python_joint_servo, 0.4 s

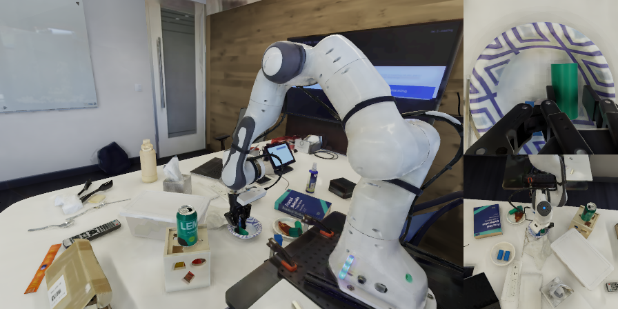R joints -6 46 2 -125 -9 159 3, 452 -22 34, -22 0 -98, 0 100 0, 35. Camera -100 559 650, 69 -64 -34, -67 -74 4
arm.servo_j([-0.113, 0.804, 0.040, -2.186, -0.164, 2.767, 0.060])
arm.gripper.move(0.035)

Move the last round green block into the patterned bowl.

arm.servo_j([-0.219, 0.633, 0.049, -2.300, -0.094, 2.705, 0.082])
